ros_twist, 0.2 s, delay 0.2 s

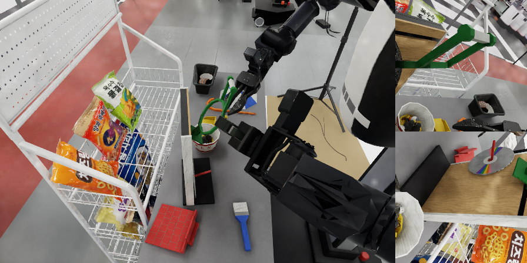R 415 -120 156, 50 73 -47, 82 -57 0, 17. L 437 129 333, 48 -79 -38, -75 -15 -64, 8. Camera 433 588 763, 9 -69 -71, -99 -13 -1

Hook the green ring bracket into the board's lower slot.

right_twist: {linear: {x: 0.000, y: 0.000, z: 0.000}, angular: {x: 0.00, y: 0.00, z: 0.00}}
right_gripper: {position: 0.018}
left_twist: {linear: {x: -0.036, y: -0.010, z: -0.060}, angular: {x: 0.11, y: -0.62, z: -0.02}}
left_gripper: {position: 0.000}
